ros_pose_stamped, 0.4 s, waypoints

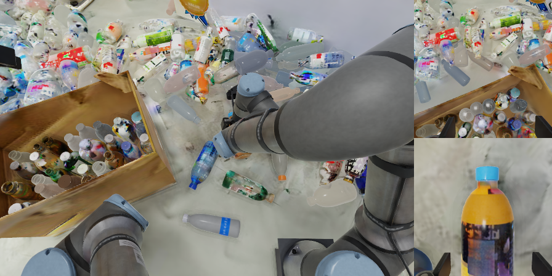R 488 -139 80, -1 0 -100, 20 -98 0, 87. L 372 374 613, 48 2 -88, 3 -100 0, 87. Camera 87 -17 961, 38 1 -93, 1 -100 0
right_pose: {position: {x: 0.4877, y: -0.1392, z: 0.0801}, orientation: {x: 0.995, y: 0.102, z: -0.003, w: 0.001}}
right_gripper: {position: 0.0874}
left_pose: {position: {x: 0.3724, y: 0.3739, z: 0.6133}, orientation: {x: -0.969, y: -0.012, z: -0.248, w: 0.005}}
left_gripper: {position: 0.0870}

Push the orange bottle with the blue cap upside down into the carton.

right_pose: {position: {x: 0.4886, y: -0.1374, z: 0.0244}, orientation: {x: 0.995, y: 0.097, z: -0.003, w: 0.001}}
